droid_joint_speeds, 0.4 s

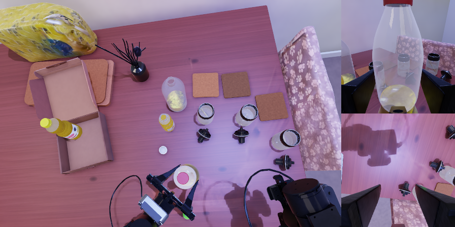R joints 23 80 92 -92 -2 94, 220 -199 233, 15 11 -98, 93 32 17, 56. L joints -49 81 23 59 -8 -1, 285 27 198, 77 -64 1, -64 -77 0, 65. Camera 298 -5 851, 25 12 -96, 1 -99 -12

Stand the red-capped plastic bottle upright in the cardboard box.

[-0.04, 0.00, 0.00, -0.01, 0.01, 0.04, 0.36, 0.25, -0.22, -0.08, -0.15, -0.07, 0.00, 0.73]
